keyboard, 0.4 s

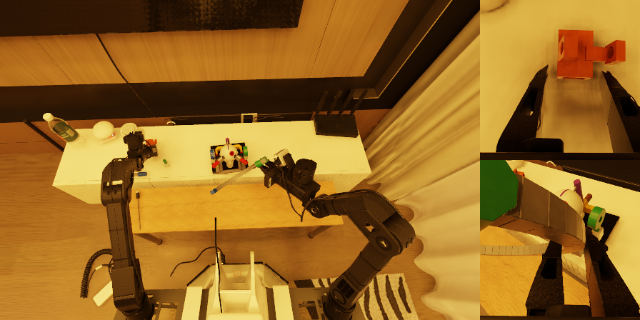R 73 738 358, -66 31 69, 75 23 62, 17. L -429 960 549, -10 70 70, 99 0 14, 42. Camera 982, 0 89 45, 100 0 0

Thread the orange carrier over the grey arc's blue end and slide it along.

R> x17 L> a1 f6 w6 x5
